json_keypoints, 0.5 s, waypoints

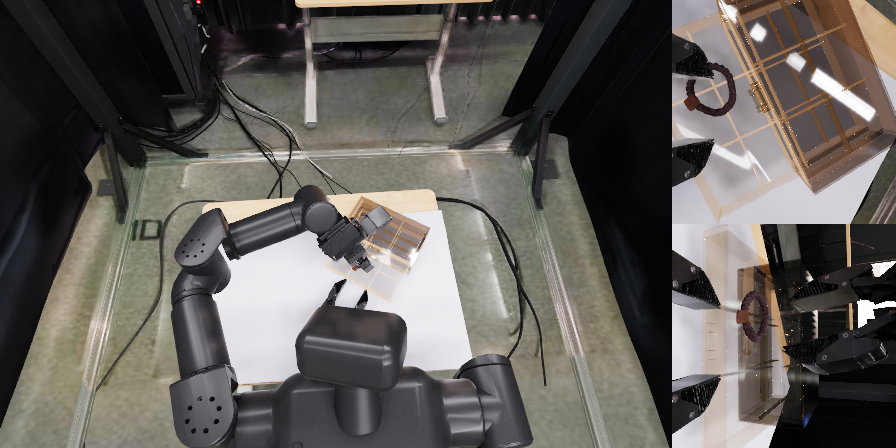R 359 -37 67, 83 -51 -21, -53 -85 -1, 32. L 419 -58 135, 16 -27 -95, -85 -53 1, 22. Camera -22 34 1206, 46 -2 -89, -5 -100 0
{"right": {"points": [259.3, 24.5, 92.5, 372.8, -15.2, 67.4, 345.5, -59.3, 67.1]}, "left": {"points": [399.5, -25.3, 249.1, 401.0, -69.4, 135.5, 436.9, -47.1, 135.2]}}

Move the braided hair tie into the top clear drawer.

{"right": {"points": [259.1, 24.6, 92.2, 364.2, -28.6, 67.1, 353.6, -45.6, 67.0]}, "left": {"points": [395.3, -27.8, 238.4, 396.2, -70.4, 124.3, 431.7, -48.0, 123.9]}}
